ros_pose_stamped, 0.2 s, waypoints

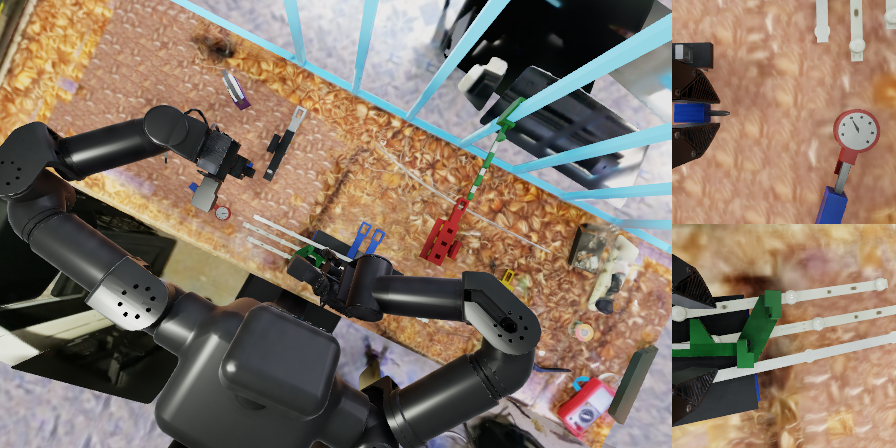R 158 7 35, 6 32 -95, 100 -7 4, 54. L 278 324 48, 1 0 -100, -8 100 0, 18. Camera 295 32 996, -1 -1 -100, 52 -86 0
right_pose: {position: {x: 0.1578, y: 0.0067, z: 0.0354}, orientation: {x: -0.720, y: -0.675, z: -0.131, w: 0.098}}
right_gripper: {position: 0.0545}
left_pose: {position: {x: 0.2779, y: 0.3241, z: 0.0483}, orientation: {x: -0.042, y: 0.999, z: 0.002, w: 0.004}}
left_gripper: {position: 0.0178}

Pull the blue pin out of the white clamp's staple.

right_pose: {position: {x: 0.1580, y: 0.0067, z: 0.0354}, orientation: {x: -0.720, y: -0.675, z: -0.130, w: 0.098}}
right_gripper: {position: 0.0543}
left_pose: {position: {x: 0.2742, y: 0.3261, z: 0.0405}, orientation: {x: -0.042, y: 0.999, z: 0.002, w: 0.002}}
left_gripper: {position: 0.0000}
